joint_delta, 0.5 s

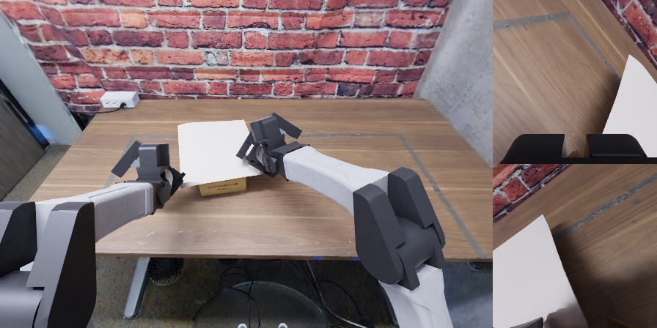R joints 28 134 109 -12 16 49, 560 37 71, 80 12 -59, -23 -84 -49, 74. L joints 0 105 61 6 -15 -50, 487 260 67, 77 26 -58, 59 -62 51, 0. Camera 28 47 610, 70 1 -72, 1 -100 -1

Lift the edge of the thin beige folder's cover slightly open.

R478516486589468481499 L527523497525543522500
